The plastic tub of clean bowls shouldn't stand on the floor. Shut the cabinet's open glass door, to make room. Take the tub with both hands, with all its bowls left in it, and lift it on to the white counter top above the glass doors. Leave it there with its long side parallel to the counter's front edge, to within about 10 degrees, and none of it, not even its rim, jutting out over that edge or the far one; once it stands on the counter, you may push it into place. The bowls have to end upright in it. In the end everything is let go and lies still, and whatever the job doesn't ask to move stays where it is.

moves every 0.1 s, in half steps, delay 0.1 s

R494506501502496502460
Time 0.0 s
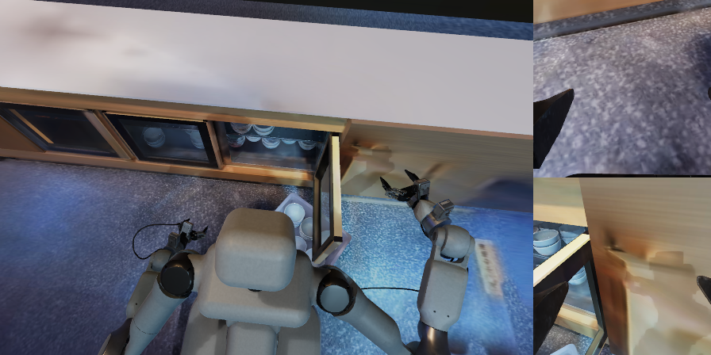C562 R620715373471527592595501530102e619730224 L424829361530557576593499464102e396745224

R488514503504494504460
R480530506509488507460e499478486
R471538507513482509460e501476490
R467558507511478511460
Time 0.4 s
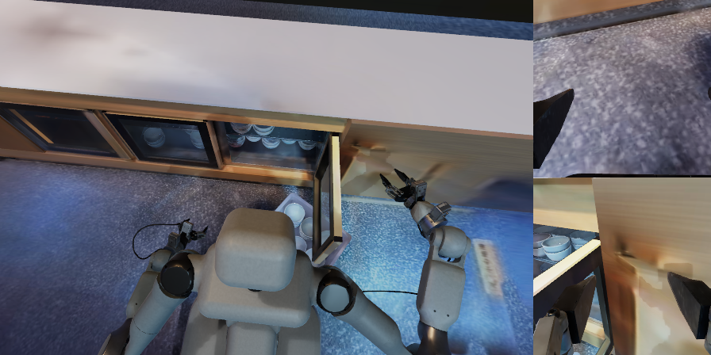C562 R616717374463519591593501537055e619729223 L424829361530557576593499464102e396745224

R459562510515476513460
R457562512517474514468
R455560512515474515482
R453556513515474515500
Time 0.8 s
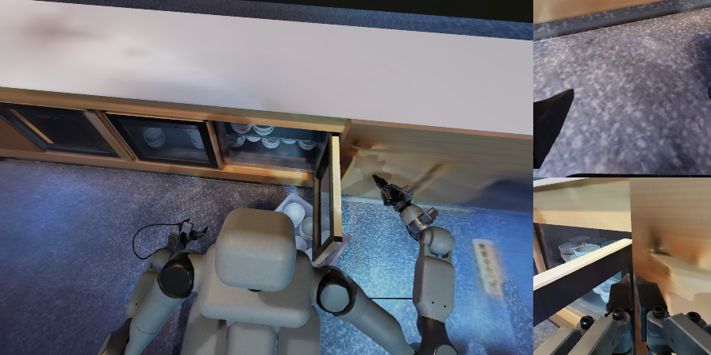C562 R607728376446504584584503554002e622727226 L424829361530557576593499464102e396745224

R449552511517474514500
R445546511515474513500
R441540512515474513500
R439530510513480511500
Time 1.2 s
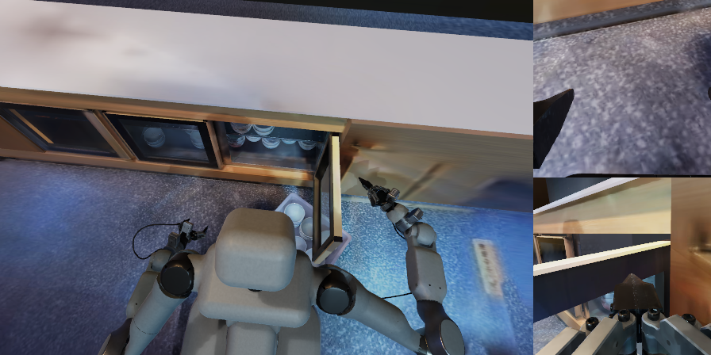C562 R595735378431487571572502570000e628725237 L424829361530557576593499464102e396745224

R440528508509484507500
R448516505504490504500
R460510506
R476502502e496516496
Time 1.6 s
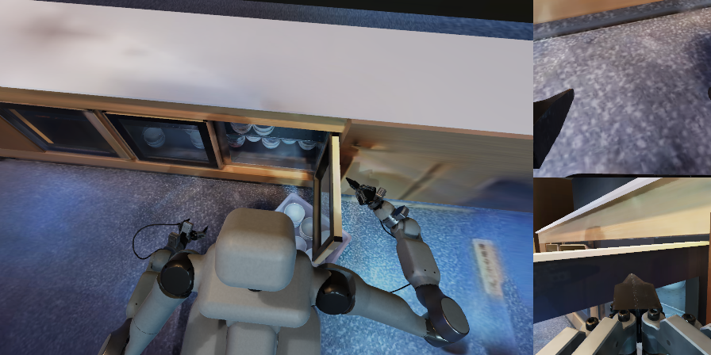C562 R585739379426480564565500576000e633722247 L424829361530557576593499464102e396745224

R488498499e495516494
hold
hold
R488500501500502500500
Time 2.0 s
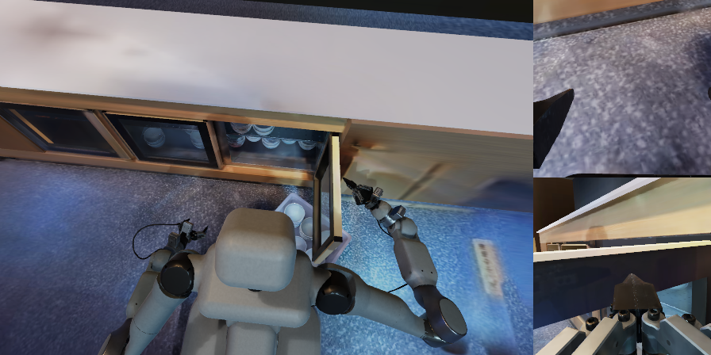C562 R583739379425480563565500576000e632724247 L424829361530557576593499464102e396745224

R476500504
R458500504500506500500
R448500507500508500500e488522483
R430496507500508502500e487528485
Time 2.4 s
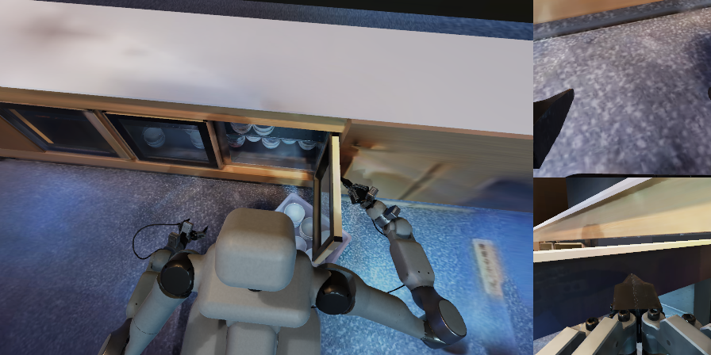C562 R578740381428480567568500573000e632725246 L424829361530557576593499464102e396745224

R413496510500508502500
R397494520500512502500
R392494528500514502500
R391492537502516502500e487562531
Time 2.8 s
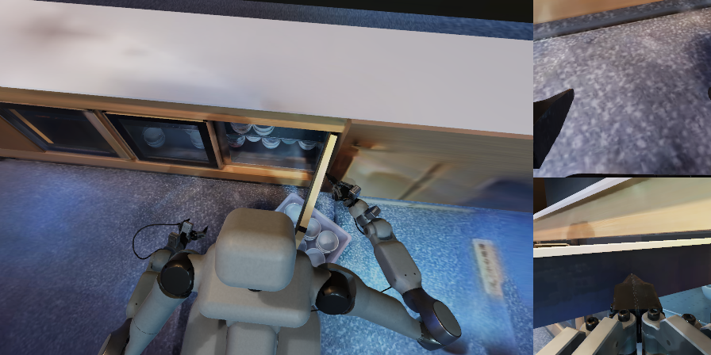C562 R563740387437480575576500565000e630730246 L424829361530557576593499464102e396745224

R396494546502518502500e469600535
R405490561500518504500
R414488568502518502500
R427486579502520502500
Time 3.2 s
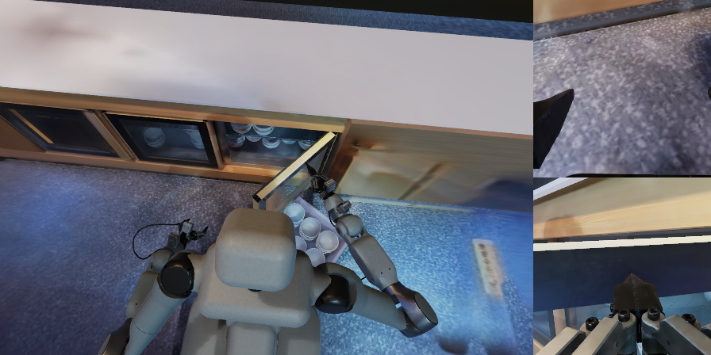C562 R545741398449481584585500552000e623748254 L424829361530557576593499464102e396745224

R436488584502522504500
R449490593502522502500e410602589
R457496599500522502500e406586593
R473496595500520502500
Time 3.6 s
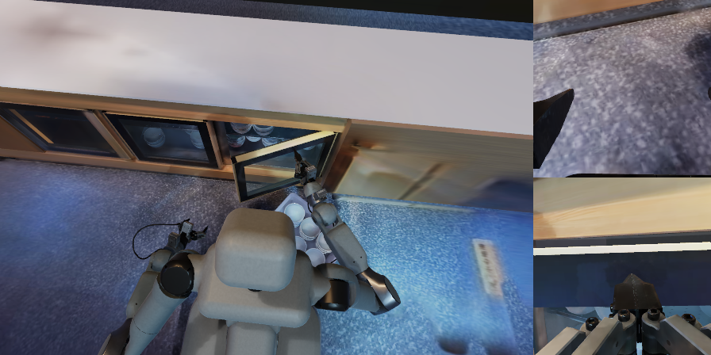C562 R534740416464480591593500537000e608769270 L424829361530557576593499464102e396745224

R482498586500518502500
R494502567500514500500
R495504551500510500500
R501504536500508500500
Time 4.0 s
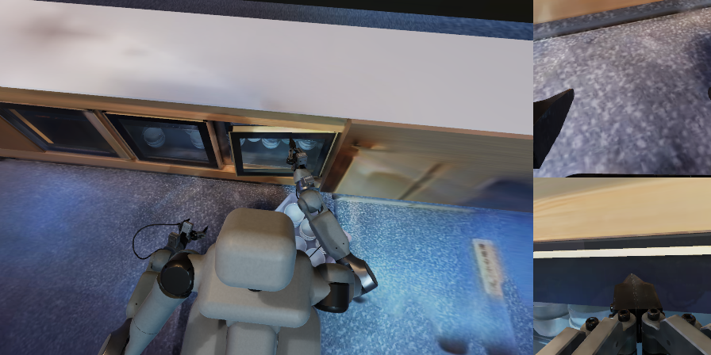C562 R531739432475479594597501526000e595777285 L424829361530557576593499464102e396745224

R500504526498506500500
R502504518
R499502514
R501502508e486506503
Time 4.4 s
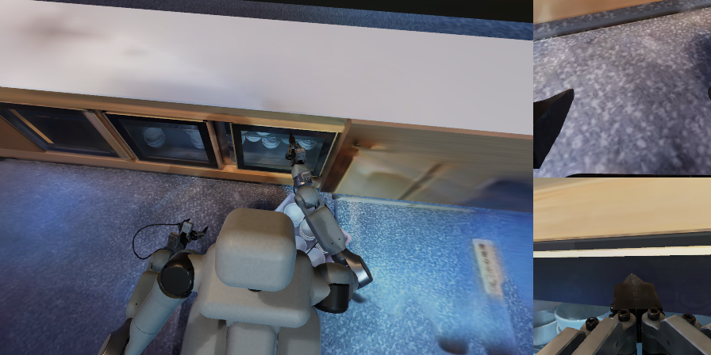C562 R531739437478479595597501522000e592778289 L424829361530557576593499464102e396745224

R498502504e488506499
R500500500
R500500500
R501502492
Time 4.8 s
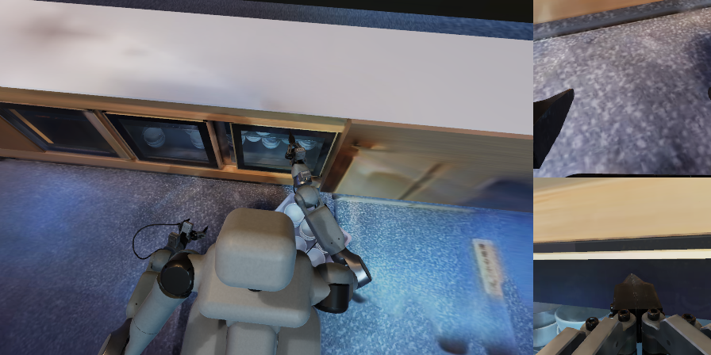C562 R531739437478479595597500522000e591779289 L424829361530557576593499464102e396745224

R499500492
R497502494
hold
hold
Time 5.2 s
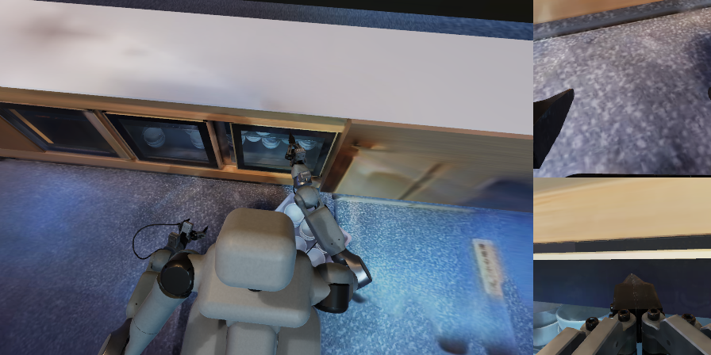C562 R531738436478479595597501522000e592779288 L424829361530557576593499464102e397745224

R503508488 L508500503500500500460
R508512475 L516502504500500500460
R515520450 L535500511500502500460
R522526434 L548500516500502498460
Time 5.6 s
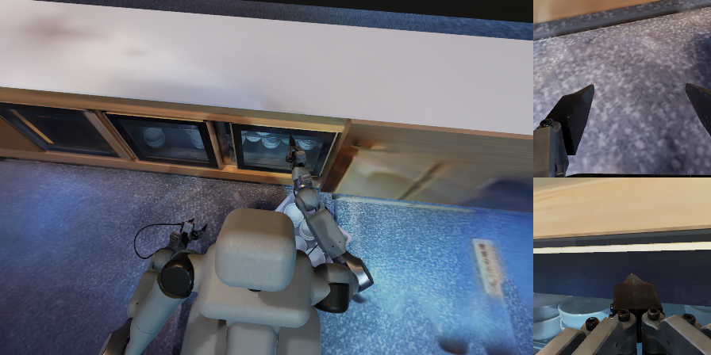C562 R532740432478480595597501522000e593778284 L426830362530558576593499464067e397746224

R530542415496504502500 L564498520502502498470
R537550406492508503500 L574502521502504498482
R539558404488512505530 L580500522502506496494
R543560405485518507530e495488386 L579500525501506494500
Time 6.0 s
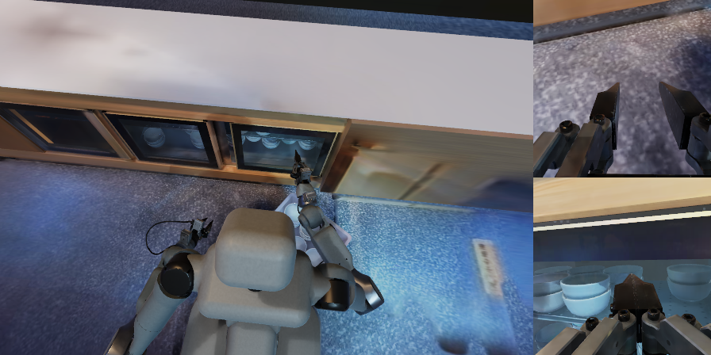C562 R539749416483483597598503518003e598776266 L438831365532557575592498462032e399752227

R548568409483518510524e487486387 L579500525501508494500
R550570415483518510507 L577500523500508496500
R557574420483520508500 L575504523500508496500
R555576420483518508500 L579502523501510494500
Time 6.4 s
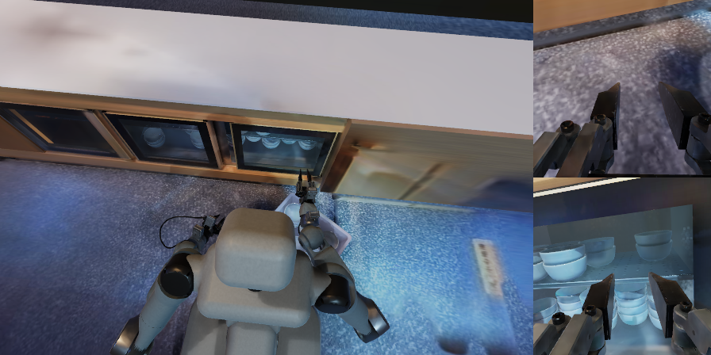C562 R549762398497493600599510503030e598772245 L453831370538556573590495457031e401759233

R555576422483518508500 L577504523501510494500
R557576422483518508500 L574506521499510494500
R555576422483518508500 L576504521499510494500
R557578422483520508500e479462428 L575504523499510494500
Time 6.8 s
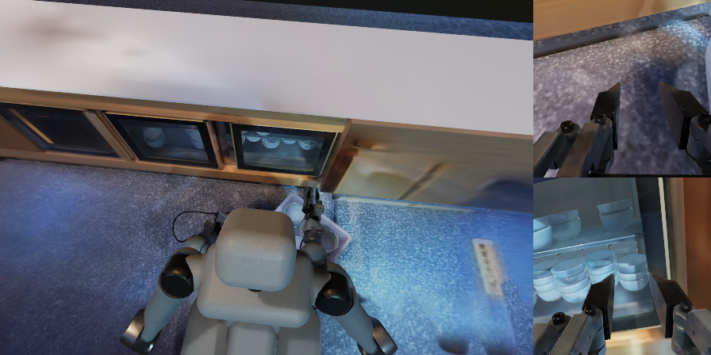C562 R561777383511505599598515489030e597764230 L468832374545554571587492451031e404767240

R557578422483520508500e475462432 L577504523499510492500
R559578422483520508500 L575504523501510494500
R559580422483520508500 L574506521501510494500
R559580422483520508500 L574506521499510494500
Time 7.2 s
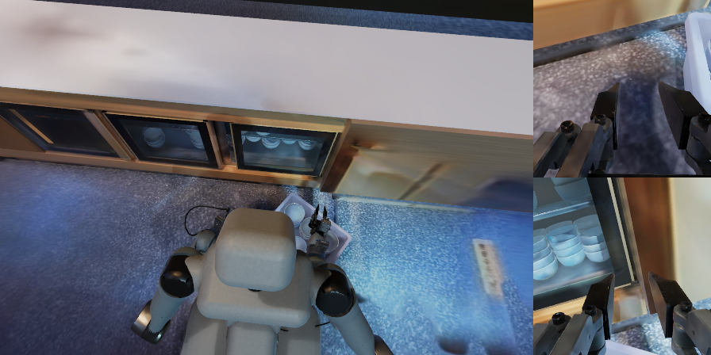C562 R572792368524517596595519473030e594756218 L483833379552552568583488445031e408774247

R559580420481518508500 L574506521500508496500
R559580420481518508500 L577504523500508496500
R559578422482520506500e474470460 L576506521500508496500
R561578422482520506500e470474463 L575506523500506496500
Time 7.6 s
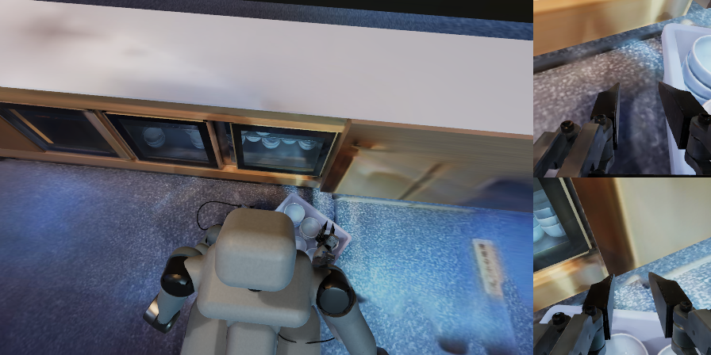C562 R584808352535531589589520458030e592749210 L498833383558550564579485441031e414780255

R559578420483520508500 L574512521500506496500
R561576422483520508500 L572514521e523520550
R557580426483518508500 L570520519e521518550
R558582430484518506500 L574524517
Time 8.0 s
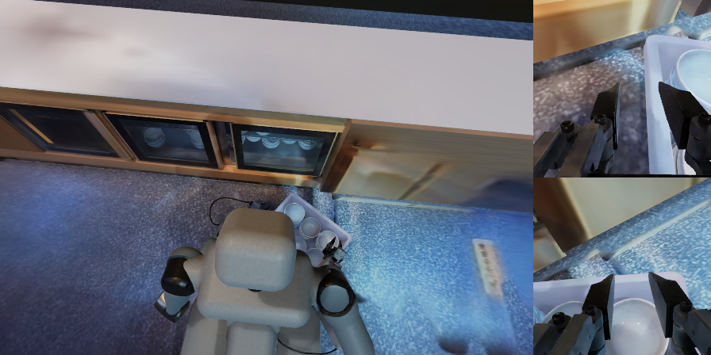C562 R595823337544543578580519444030e588745204 L513836387560549563577484438032e420785264

R547582447488514503500e478512496 L562530514
R537582464492510503500e476522502 L548536514
R525562486496506500500 L527534509e501504534
R516546498 L516528504e487500533
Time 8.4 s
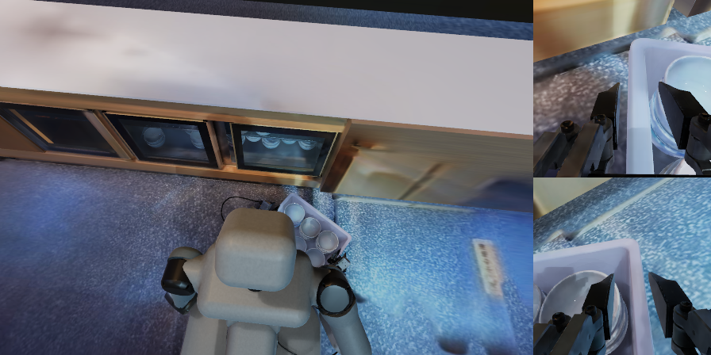C562 R604839328549550571575517436030e585747204 L524841390561549563577483438031e427788270

R504524504 L506516501
R500510500 L504506498
hold
hold
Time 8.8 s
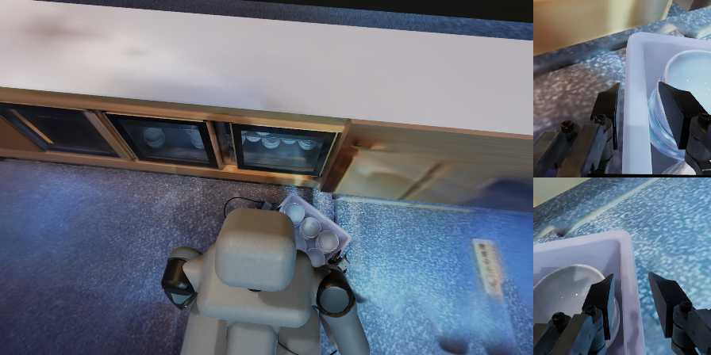C562 R605843328550550570574516435030e584750206 L525844390561549562577484438031e425788274

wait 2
R500512504 L504512500
R501522506 L508522499
R501542510 L514544499
R500556516 L520556500e505504532
R500556516500500500493 L520560498498502500491e501502536
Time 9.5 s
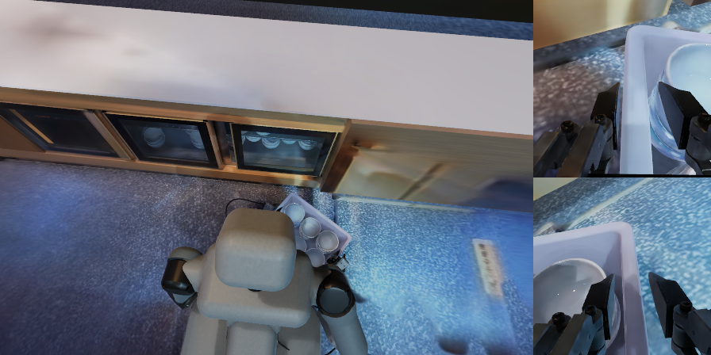C562 R605849329550550571574517435030e583754208 L527849390561548563577483438031e427788275

R500550516500500500493 L516556496500502502491
R499540512498500500494 L512544499500500502494
R499530510 L512536497
R499516506500500500477 L506518501500500500477e496500520
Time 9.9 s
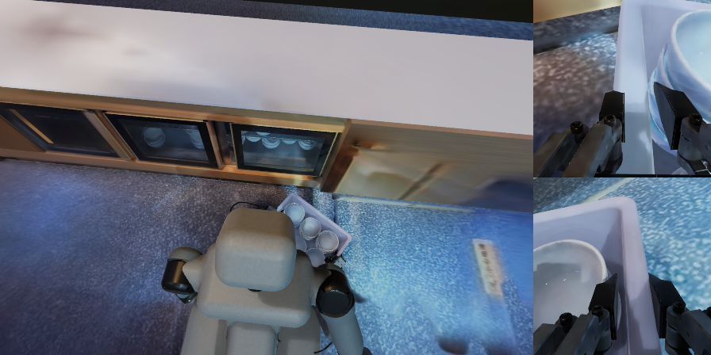C562 R604858333550550570574517435023e581760212 L531859390561548563577484438024e428789280

R500508502500500500478 L502506500500502500477e490498517
R500502500500500500488 L504500496500504500486
R498500500500500500491 L507500493500502500490
R498500500500500500491 L507500493500502500490
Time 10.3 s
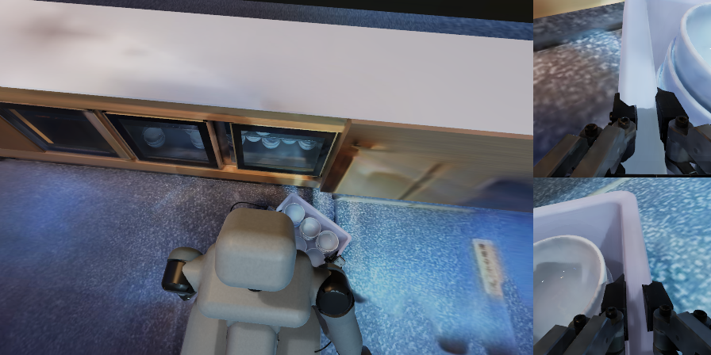C562 R605859333550550570574517435011e580761213 L530860391561548563577484438012e428789282

R498502500500500502491 L505500493500502500490
L507500493
L507500493
L505500493
L507500493
L507500493
L507500493
L507500493
L505500493
R500492504500500500491 L510486499
R503482506502500498491 L515472505502500496490
R507464511504500498491 L521450510505500493490
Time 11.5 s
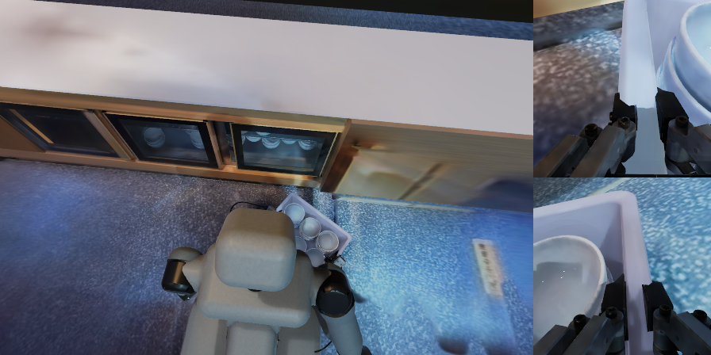C562 R605859333550551570575516435011e581761213 L530860391561549562577484438012e427789282

R510448517508500495491 L524428518509500491490e485496513
R505420528510498495490 L518400524511500491490e471494515
R501396536510498497490 L513374531511500491490
R485400558510496497491 L488380543511496491490
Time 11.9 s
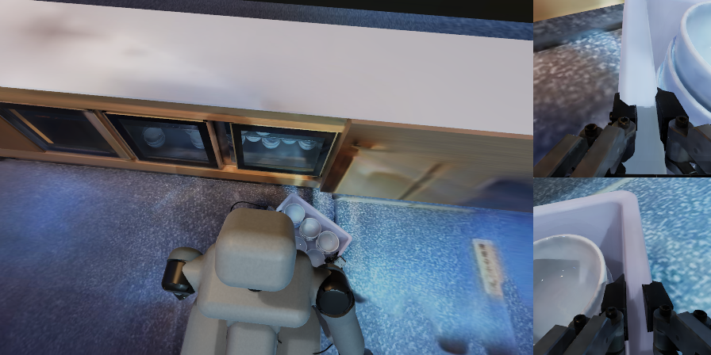C562 R604854332550551570575515436011e582758211 L530855390561550562577484438012e424788282

R467420573510492497491e495510507 L465400552511492491490
R464446568508492499490e491518511 L460430544509490493490
R475458555508494499491 L473440535507492493490
R492464539508498499491 L496446524507496493490
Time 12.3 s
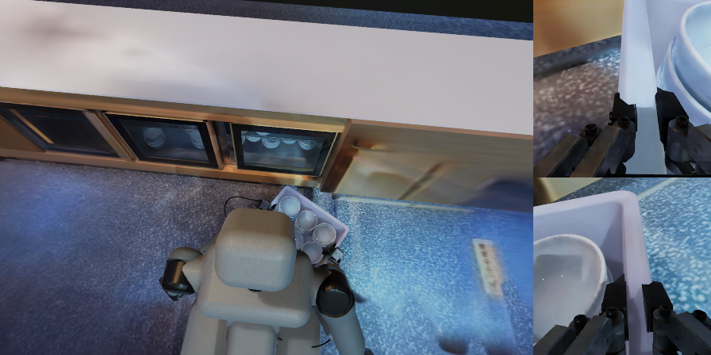C562 R598845340547551572578515439011e582758211 L521846395558549565579484441012e419786282

R501466528510500499491 L508448521509498493490
R504468522508500497491 L516452519509500491490
R506468522508500497491 L516452517509500491490
R506468522508500499491 L516452517509500493490
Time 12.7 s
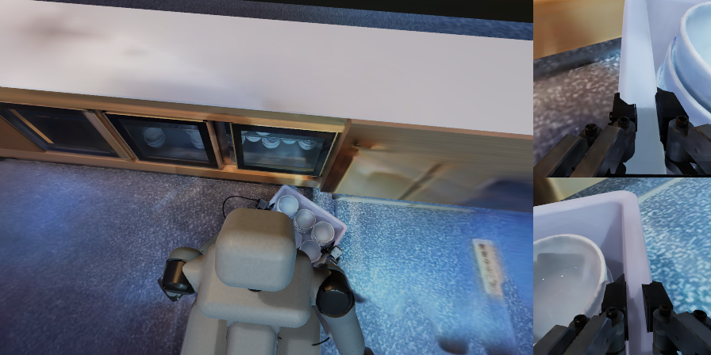C562 R597845342546551573579515440011e582759212 L519845395557549566580484442012e418786281

R504470522508500499491 L516454519507500493490
R504470522508500497491 L516452519507500493490
R506468522508500497491 L516452519509500493490
R506468522510500497491 L518452518509500491490
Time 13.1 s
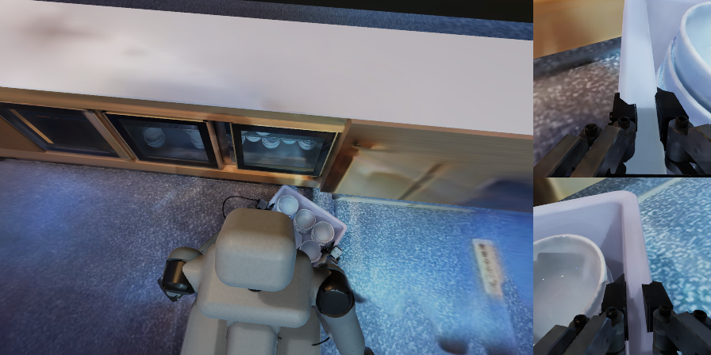C562 R597845342546551573579515440011e582759212 L519846395557549566580484442012e418786281

R499466532510498497491 L506450522509498491490
R492462541508496499491 L492448525509494493490
R478458562508490499491 L469444529507488493490
R469452579510486499491 L453436535509484493490
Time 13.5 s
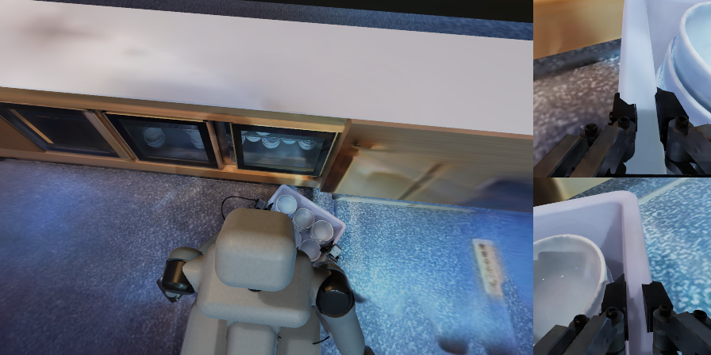C562 R595844344544551574580515442011e583760213 L516845396555549567582484444012e417785280

R456444603510480499491 L433430539509480493490
R449438615510474499491 L421428538509474493490
R445434622512472499491 L417424534509472493490
R443430622512472499491e517534557 L418420530512472495490
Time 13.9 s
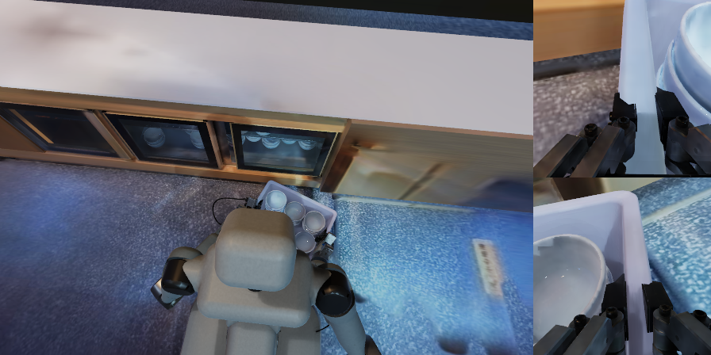C562 R586841360532551580588515455011e587765221 L500842399544550575589484458012e413784273

R441422620510472499491e516532559 L420414528512472495490
R443412616510472499491 L426408523510472495490
R444400612512474501491 L434394522512474495490
R444390608512476501491 L440386522512474495490
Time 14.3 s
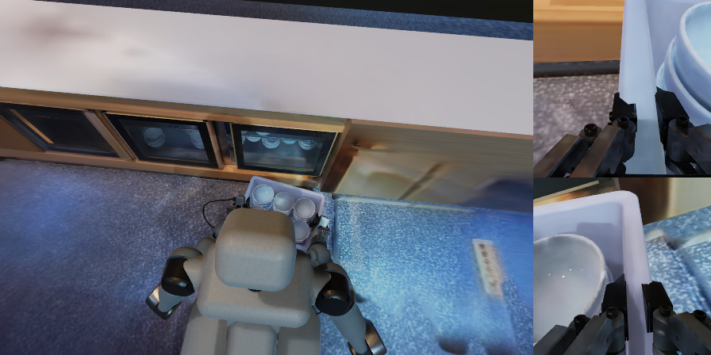C562 R574833379515552584595515474011e591770232 L483834400528550582596485476012e412782265

R447374595512478501491 L448374523512478495490
R452362585512482501491 L456362522512482495490
R460348566512488501491 L468346527512488495490
R469340549512494501491 L479338530511494493490
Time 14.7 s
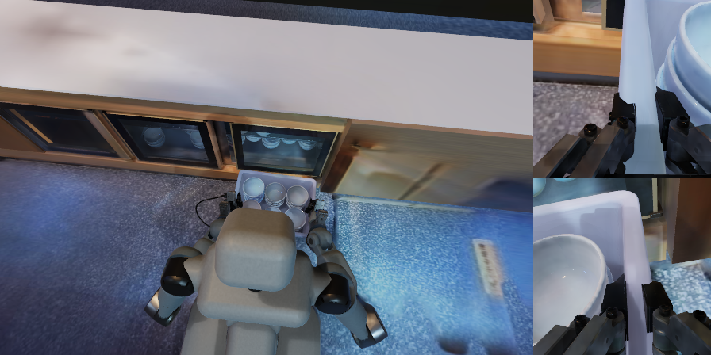C562 R565818393503553585598515487011e595773244 L471819401516551585598486490012e412781260

R478338538512498503491 L489336531513498493490
R481340532512500503491 L491338529514498495490e482504548
R484350526512500501491e519502556 L494344525512500497490e480504560
R486356521512500501491e528498564 L496348524512500499490
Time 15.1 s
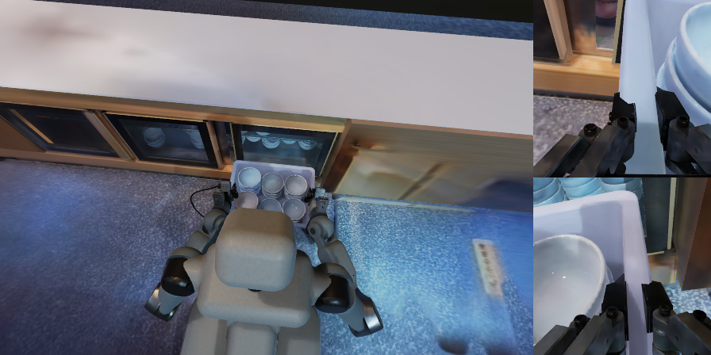C562 R561797397502554584598516488011e595776252 L467798403515552584598485492012e410781266

R488356521510498499491 L496354520510500495490
R486358519510500501491 L496356518510500497490e410458613
R490356517510500501491e565462592 L498354518512502499490e419452616
R493358515510500499491e567450596 L500356516512502499490
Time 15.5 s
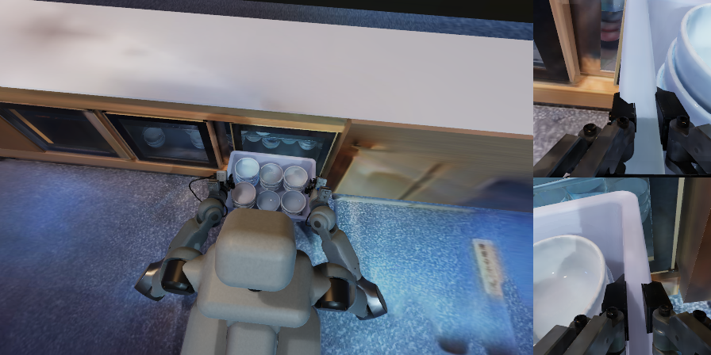C562 R559778398502555583598516487010e601774266 L465779405515553583598484493012e399777283

R493362513512498499491 L501358514512500497490
R493364513512498499491 L501358512512500499490e467454602
R495366509512498499491e535452589 L503362508512502499490e471448601
R495364509512498499491e535442589 L503362508514502499490
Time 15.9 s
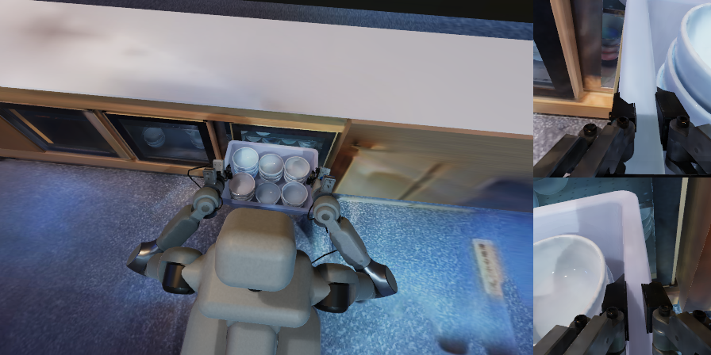C562 R559758400501555583598516488010e611765283 L464759406515554583598484493012e391768302

R496368504510500499491 L503366506512500497490
R494370505510500499491 L503366506512500497490e431366597
R494372503512498499491 L502366504512500499490e403312584
R496374500510498497491 L504370502512502501490
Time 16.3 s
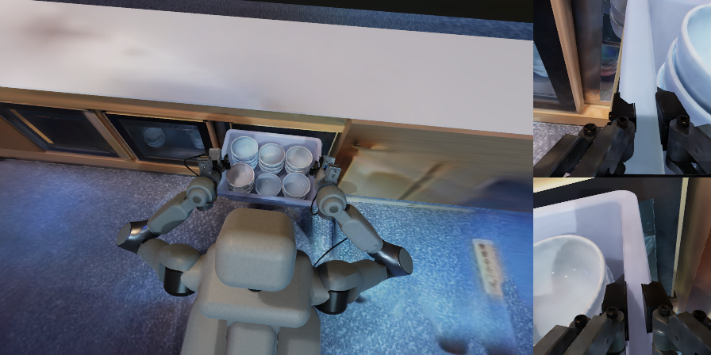C562 R559738400502555584598517487010e621747298 L464740407515553583598483493013e384751319

R496376498510498499491e553344525 L504372498512502501490
R495376494512498499491 L506374495512502499490e466356523
R493376493514498499491 L503372494514502499490
R495376492514500499491e516386500 L503374494514502499490
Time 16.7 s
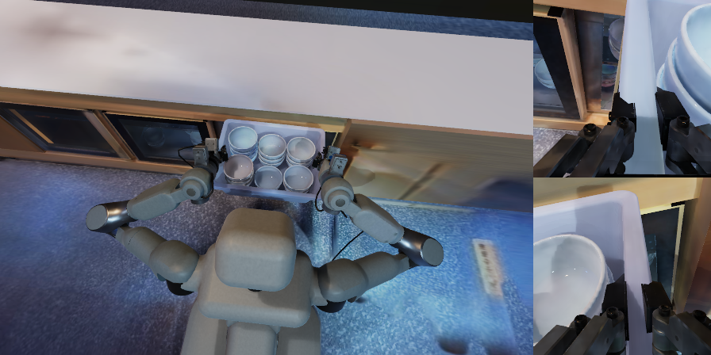C562 R558720398502554584598516488010e631720302 L464721405515553584598484493013e373720327

R495376494514498499491e512392495 L506374495514502499490e490396501
R496376498514498499491 L504374498516500496490e494404497
R494374503516498498491 L504374504516500496490
R495376507514498499491 L505374506516500496490
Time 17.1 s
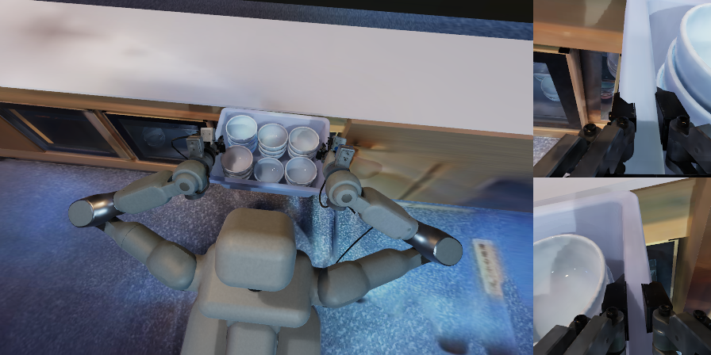C562 R558701396502551586598516488010e633701302 L464702403515550586598484492013e371701327

R495376509512498501491e492420497 L505374510514502497490
R495376511512500501491e490422497 L505374512512502497490
R495376515512500501491 L506372516512500497490e514422497
R496378516510498501491 L506374518510500497490
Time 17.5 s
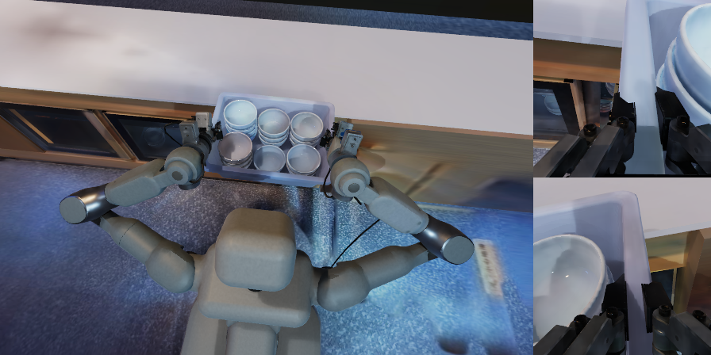C562 R558683398503549587598516488010e631687302 L464684405515547587598484491013e373689328

R497384528508498501491 L509382529510502497490
R498390540508498501491e475438512 L510388541508502497490
R500418564506498501491e476450518 L512414565506500497490e527450513
R502438582506498501491 L514436583506500497490e527458513
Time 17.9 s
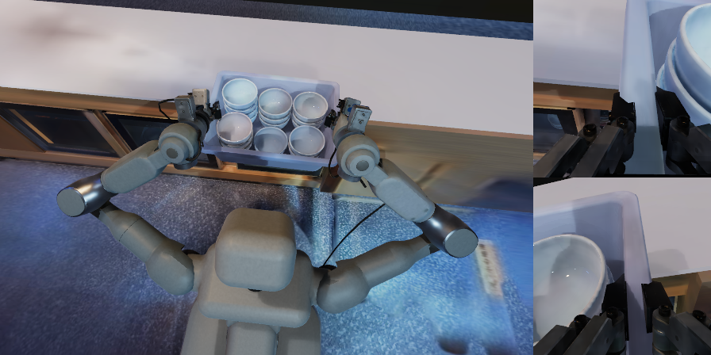C562 R559666405502547588598516489010e627677306 L465667412515546588598485491013e378679331

R501462598 L513460599506500497490
R500474604 L514470603
R502482608e468480539 L514478609
R502482610e464476540 L515478611e539480532
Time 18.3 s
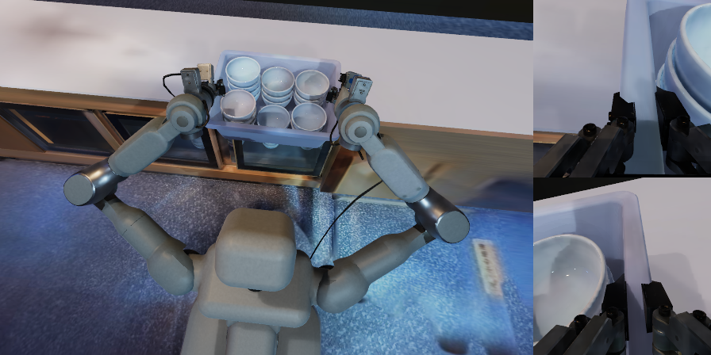C562 R561662426502547588598516489010e622674313 L467663432515545588598485491013e384674336

R504478610 L517476613e545476532
R502474610502500502491 L515470611504500498490
R500474610 L515470611
R502476610 L515470613
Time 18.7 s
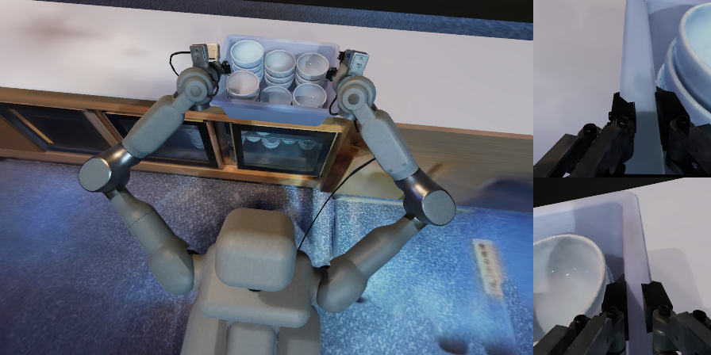C562 R564663449503548588598515489010e614670323 L469665456515546588598485491013e393671344

R504476610 L517470613
R502476610e430438527 L515470611
R503468598 L515470599504500496490e573470527
R504460586506500501491 L517466589503500494490e574464521
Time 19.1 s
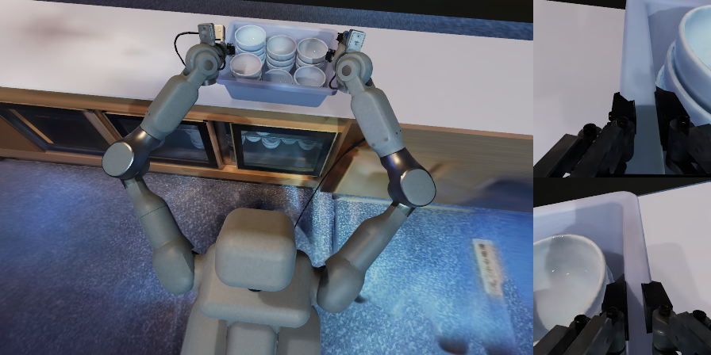C562 R566665472502549587598516489010e601665332 L471666479515546587599485491013e406670353

R500464566508500501491 L512466567506500497490
R499466552508500501491 L509468551508500497490
R495480533506500501491e465482507 L507482531506500495490
R496492516 L508496517506500495490
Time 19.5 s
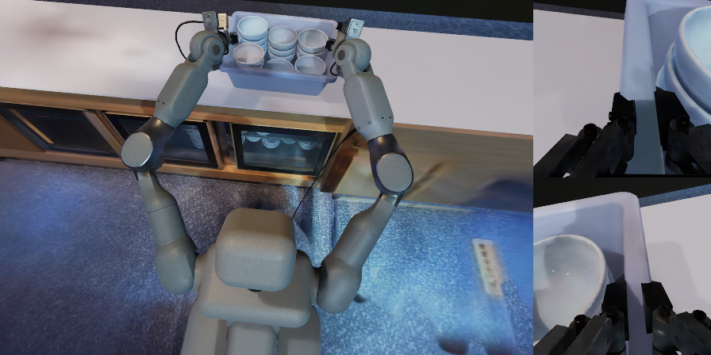C562 R567666485502549587598515489010e589658336 L472667492515546587598485491012e417667356

R495490507 L509494505504500498490e501484492
R490490503504498504491 L508492501e503476490
R488492501500498504491 L506488497502500500490
R488492501e490486497 L506488497500500498490
